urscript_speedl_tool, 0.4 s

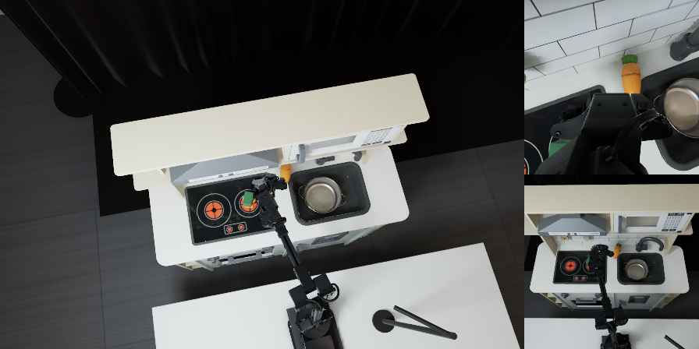R 26 1155 327, 12 84 53, 98 -3 -17, 52. Camera 1308, 0 96 29, 100 0 0

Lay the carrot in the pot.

speedl(in_tool([0.016, 0.020, 0.031, -0.04, 0.05, -0.03]), a=5)
rq_move(1)
